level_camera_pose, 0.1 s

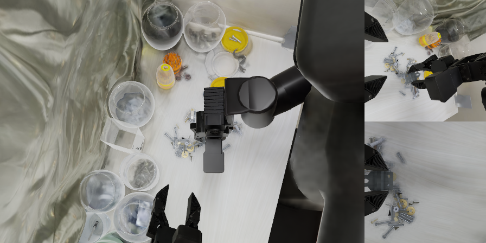R 77 967 162, 2 100 -6, -100 2 3, 34. L -9 832 3, 10 63 77, 94 20 -29, 56. Camera 1049, 0 98 21, 100 0 0
R519742291502600494400502503034 L498708251510563577594520471056

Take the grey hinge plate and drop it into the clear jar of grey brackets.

R517736280496595470400498508015
